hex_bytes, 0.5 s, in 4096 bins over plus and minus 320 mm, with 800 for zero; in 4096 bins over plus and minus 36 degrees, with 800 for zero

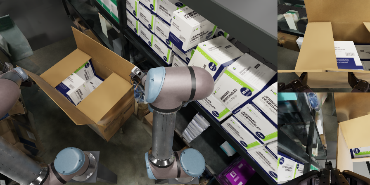R -22 869 691, -41 50 76, -88 0 -47, 1. L -690 852 619, 40 77 50, 78 0 -62, 88. Camera 990, 0 85 52, 100 0 0

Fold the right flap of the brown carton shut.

80B89B7DB6DF80375AFFF8907FE872800800800000
